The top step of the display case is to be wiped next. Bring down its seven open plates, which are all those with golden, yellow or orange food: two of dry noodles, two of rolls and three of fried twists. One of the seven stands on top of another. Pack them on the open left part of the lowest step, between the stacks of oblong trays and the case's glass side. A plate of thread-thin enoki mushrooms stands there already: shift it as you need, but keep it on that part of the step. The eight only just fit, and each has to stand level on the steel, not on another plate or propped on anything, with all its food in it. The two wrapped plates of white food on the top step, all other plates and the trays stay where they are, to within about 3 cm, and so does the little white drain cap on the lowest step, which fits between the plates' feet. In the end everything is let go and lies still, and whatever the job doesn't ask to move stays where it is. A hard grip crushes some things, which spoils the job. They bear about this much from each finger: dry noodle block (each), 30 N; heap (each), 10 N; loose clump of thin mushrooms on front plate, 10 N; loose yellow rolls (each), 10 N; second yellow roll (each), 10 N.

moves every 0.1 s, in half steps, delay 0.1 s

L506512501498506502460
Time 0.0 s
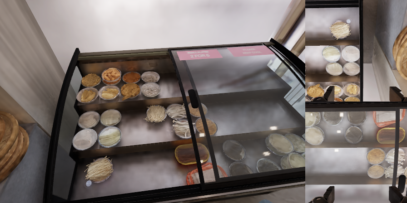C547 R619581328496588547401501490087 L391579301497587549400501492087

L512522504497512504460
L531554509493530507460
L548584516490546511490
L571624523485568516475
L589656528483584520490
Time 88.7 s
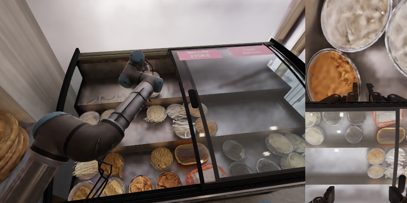C547 R619581328496588547401501490087 L464675454484590541533544417017

L497514506
L499506504
hold
hold
hold
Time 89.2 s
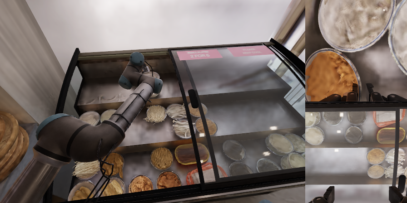C547 R619581328496588547401501490087 L464676455484590541533544417017

hold
hold
L500500500500500500483
L500498500500500500483
L500498500500500500483
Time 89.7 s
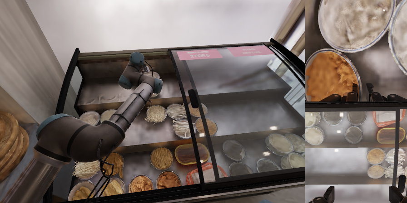C547 R619581328496588547401501490087 L464676455484590541533544417017

hold
L499484494500500500495
L500468488500500500495
L499456484500500500495
L499446482
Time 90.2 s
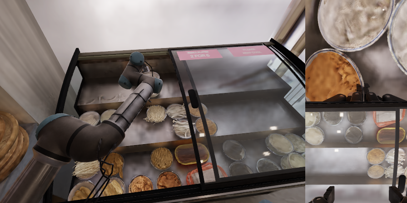C547 R619581328496588547401501490087 L464676455484590541533544416005

L502454486
L502468490
L503478496
L502486498
L502490500
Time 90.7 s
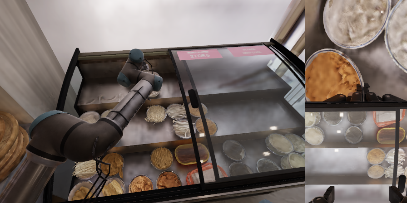C547 R619581328496588547401501490087 L464671453484590541533544416005

L502492500
L502494500
L502494500
hold
hold
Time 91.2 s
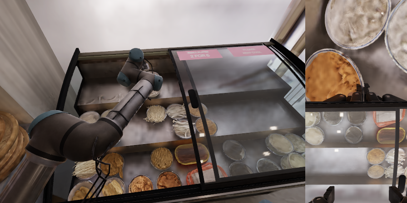C547 R619581328496588547401501490087 L464669453484590541533544417005

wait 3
L502500488
L504500474500498500495
L510496437500494500495
L515494403500490500495
L523488356500484500495
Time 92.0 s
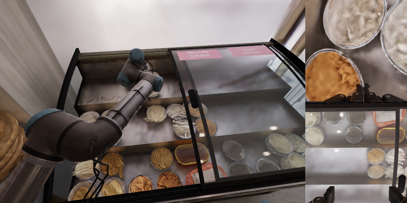C547 R619581328496588547401501490087 L465669448483590541534544417005

L528486320500480500495
L533486291500478500495
L535488275500476500495
L535494265500476500495
L535498263500474500495
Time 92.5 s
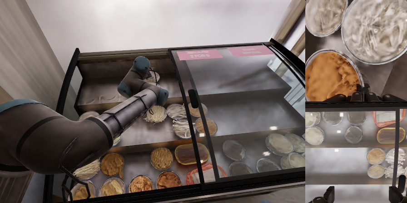C547 R619581328496588547401501490087 L470667420479590539543544421005

L536506261500474500495
L536512261500474500495
L534520260500474500495
L533526262500474500495
L533530262500474500495
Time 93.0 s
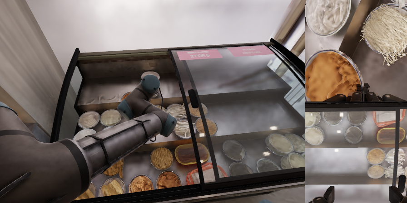C547 R619581328496588547401501490087 L476667388474590536552544427005

L533534264500474500495
L533536264500476500495
L533538264500476502495
L533544266500476502495
L532550270500474502495
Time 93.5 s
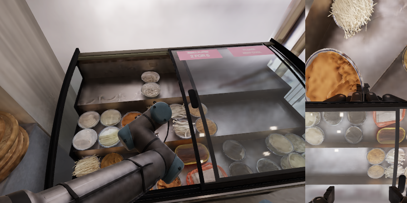C547 R619581328496588547401501490087 L482673349470590532562544435005

L529572292500476502495
L524594311500478500495
L516624361500482500495
L511646405500486500495
L503658454500492500495
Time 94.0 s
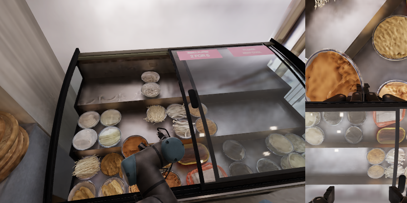C547 R619581328496588547401501490087 L486686321466590528569544443005

L497664491
L495656517
L493650533
L491638533
L493626531
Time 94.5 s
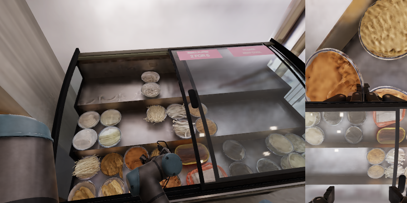C547 R619581328496588547401501490087 L487709322466590528570544444005

L493612521
L494600513
L495580507
L495564503
L498544502
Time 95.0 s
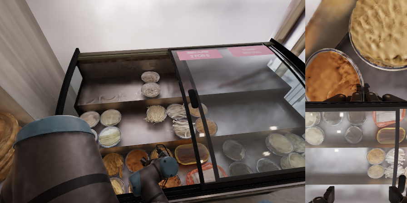C547 R619581328496588547401501490087 L486723324466590528570544444005

L498528502
L498516502
L498510500
L496506499
L496504499
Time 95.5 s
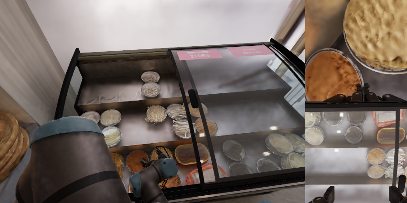C547 R619581328496588547401501490087 L486726325466590528570544444005

L498504500
L496502499
L496502497
hold
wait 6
L498500498500500502514
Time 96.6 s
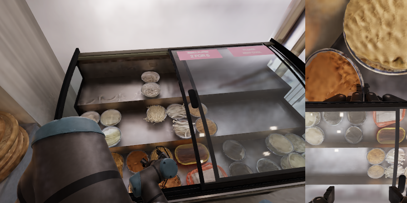C547 R619581328496588547401501490087 L486727325466590528570544444005

L499500496500500502506
L503490492500500502506
L508480489500500502506
L519456485500500500495
L527436480
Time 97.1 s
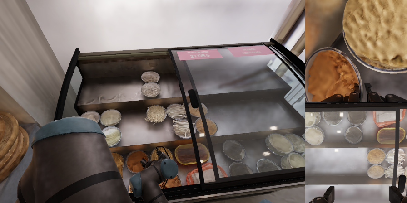C547 R619581328496588547401501490087 L486726324465589528570545444011

L525434480
L523440481
L516458486
L510472489
L505484493
